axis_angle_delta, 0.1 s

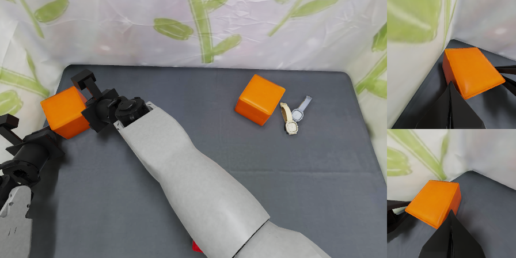R 672 264 60, 42 78 -46, 79 -56 -23, 0. L 610 358 50, 87 9 -48, 21 -96 19, 0. Base. Camera 389 -17 552, 38 -2 -92, -3 -100 1

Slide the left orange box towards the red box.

right position: -0.8 -1.1 0.1; rotation: -0.79 0.49 -0.37 0.5
left position: -0.2 -1.5 0.0; rotation: -0.31 0.02 -0.95 1.2
base: 0.0 0.0 0.1
